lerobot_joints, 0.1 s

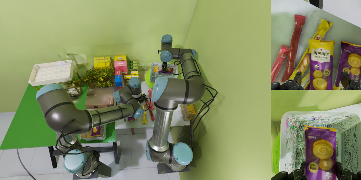R joints 79 -63 79 -106 -94 -88, 680 -325 183, -2 -7 -100, -97 23 0, 59. L joints 34 -74 112 -131 -92 -82, 402 -80 89, 0 -6 -100, -43 90 -5, 79. Camera -135 -48 1098, 56 -1 -83, -6 -100 -2
{"right_j1.pos": 78.7, "right_j2.pos": -62.7, "right_j3.pos": 78.7, "right_j4.pos": -106.0, "right_j5.pos": -94.1, "right_j6.pos": -87.9, "right_grip.pos": 67, "left_j1.pos": 33.6, "left_j2.pos": -73.9, "left_j3.pos": 111.6, "left_j4.pos": -130.8, "left_j5.pos": -91.9, "left_j6.pos": -81.9, "left_grip.pos": 90}

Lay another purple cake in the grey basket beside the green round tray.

{"right_j1.pos": 78.6, "right_j2.pos": -61.6, "right_j3.pos": 80.7, "right_j4.pos": -108.9, "right_j5.pos": -94.1, "right_j6.pos": -87.8, "right_grip.pos": 68, "left_j1.pos": 33.6, "left_j2.pos": -73.4, "left_j3.pos": 112.0, "left_j4.pos": -131.5, "left_j5.pos": -91.9, "left_j6.pos": -81.9, "left_grip.pos": 90}
